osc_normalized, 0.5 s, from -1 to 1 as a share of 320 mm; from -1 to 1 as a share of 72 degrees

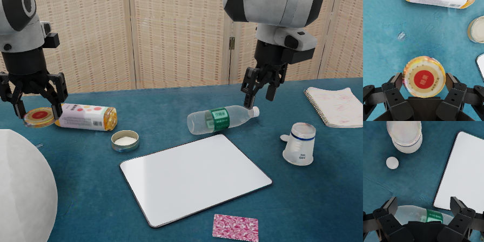R 558 -211 120, -4 11 -99, -60 79 11, 85. L 508 303 144, 1 -1 -100, -14 -99 1, 70. Camera -158 51 522, 85 -8 -53, -9 -100 0

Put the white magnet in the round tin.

[-0.006, -0.174, -0.119, -0.107, 0.082, -0.111, -0.99, -0.001, 0.000, 0.000, -0.001, 0.004, 0.000, 0.29]
